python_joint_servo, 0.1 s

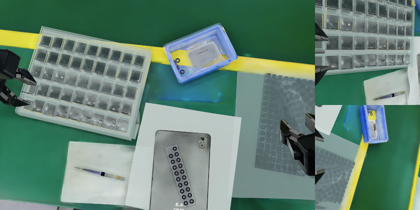R joints -15 -78 61 -134 -77 17 -39, 324 -221 154, 60 22 -77, 34 -94 0, 44. L joints -15 61 -40 -78 2 -11 -67, 346 353 73, -9 -49 -87, -99 12 4, 40. Camera 160 36 912, 22 3 -97, 12 -99 0
right.servo_j([-0.256, -1.360, 1.072, -2.332, -1.339, 0.289, -0.685])
right.gripper.move(0.044)
left.servo_j([-0.254, 1.071, -0.703, -1.366, 0.034, -0.190, -1.173])
left.gripper.move(0.040)

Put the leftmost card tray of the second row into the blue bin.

left.servo_j([-0.264, 1.048, -0.710, -1.331, 0.021, -0.210, -1.170])
